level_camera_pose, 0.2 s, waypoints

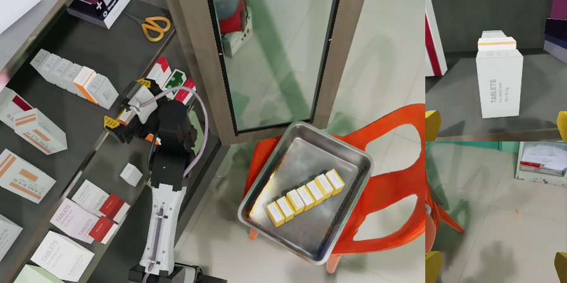R 554 970 155, 18 55 82, 98 -1 -22, 94. L -302 771 428, -84 2 55, 55 3 84, 93. Camera 1289, -11 92 38, 99 12 0
R638742289518555582598499478094 L424693357416502555555503584093

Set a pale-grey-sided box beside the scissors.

L420693362415503553553501585094
